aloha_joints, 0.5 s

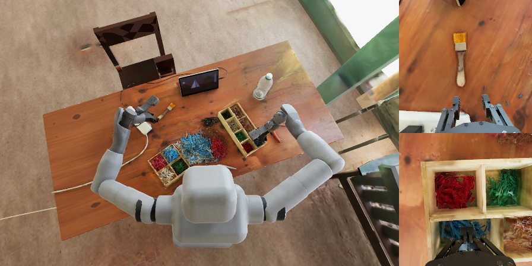R joints 94 57 -126 -76 23 -23 63, 380 -306 44, -19 32 -93, 86 50 0, 3. L joints -34 54 29 -93 -20 63 -50, 502 285 112, 39 -33 -86, -65 -76 0, 37. Camera 17 36 1271, 31 -1 -95, -1 -100 0
[-0.601, 0.947, 0.502, -1.620, -0.344, 1.106, -0.867, 0.51, 1.639, 0.988, -2.192, -1.332, 0.403, -0.402, 1.107, 0.04]

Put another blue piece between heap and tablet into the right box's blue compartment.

[-0.601, 0.947, 0.502, -1.620, -0.344, 1.106, -0.867, 0.51, 1.629, 0.979, -2.193, -1.321, 0.399, -0.413, 1.100, 0.00]
